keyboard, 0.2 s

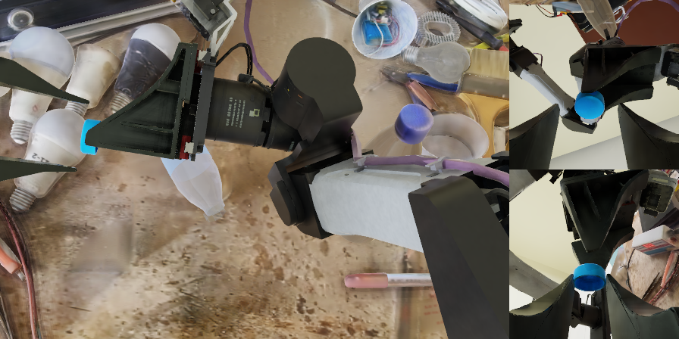R -84 496 319, -100 -7 6, -3 86 51, 30. L -118 504 319, 92 38 10, 12 -52 85, 58. Camera 703, 9 86 50, 99 -10 0

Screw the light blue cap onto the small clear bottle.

R> x30 L> d5 f1 s1 x1
